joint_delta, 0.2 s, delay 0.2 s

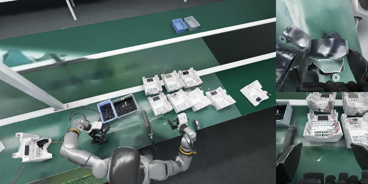R joints -13 -50 -31 -20 17 72 59, 299 -266 173, 71 34 -61, 40 -91 -4, 82. L joints 86 125 48 14 -59 -14 -74, 169 227 73, -26 -57 -78, -93 -7 36, 58. Camera 67 -24 1031, 42 1 -91, 7 -100 2

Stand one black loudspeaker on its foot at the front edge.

L453469507469515540473460
